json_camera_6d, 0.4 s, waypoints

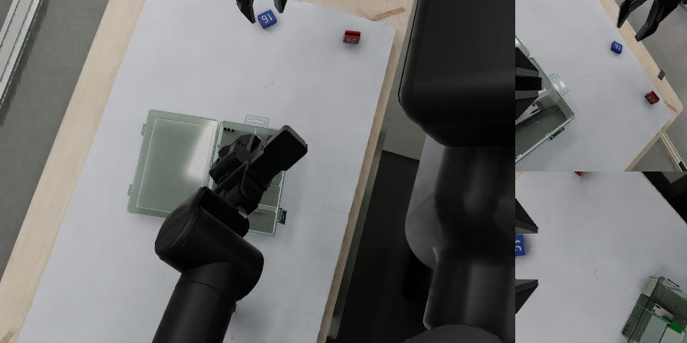R 13 -298 1107, 14 58 80, -93 36 -10, 47. L -11 -40 1004, 14 -46 88, 71 66 23, 14. Camera 1103, 0 -23 -97
{"right": {"position": [0.013, -0.298, 1.107], "rotation": [0.348, 0.731, -0.587, -0.926, 0.364, -0.095], "gripper": 0.047}, "left": {"position": [-0.011, -0.040, 1.004], "rotation": [0.690, -0.590, -0.419, 0.710, 0.664, 0.235], "gripper": 0.014}}

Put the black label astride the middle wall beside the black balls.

{"right": {"position": [0.011, -0.335, 1.141], "rotation": [0.452, 0.775, -0.442, -0.884, 0.456, -0.104], "gripper": 0.048}, "left": {"position": [-0.007, -0.052, 1.015], "rotation": [0.578, -0.724, -0.376, 0.809, 0.568, 0.149], "gripper": 0.007}}
